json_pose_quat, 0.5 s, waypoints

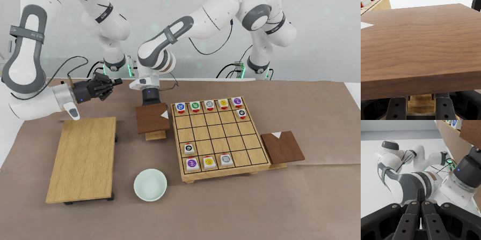R 423 -274 250, -47 88 -7, 1 -8 -100, 1. L 495 -150 57, 90 14 -41, 11 -99 -11, 27. Camera 1052 -54 873, -59 1 -81, 0 100 2
{"right": {"position": [0.423, -0.274, 0.250], "rotation": [0.657, -0.713, -0.170, 0.177], "gripper": 0.001}, "left": {"position": [0.495, -0.150, 0.057], "rotation": [0.074, -0.840, -0.016, -0.537], "gripper": 0.027}}

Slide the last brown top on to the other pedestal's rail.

{"right": {"position": [0.423, -0.275, 0.250], "rotation": [0.658, -0.712, -0.170, 0.176], "gripper": 0.000}, "left": {"position": [0.501, -0.152, 0.048], "rotation": [0.051, -0.826, -0.017, -0.560], "gripper": 0.000}}
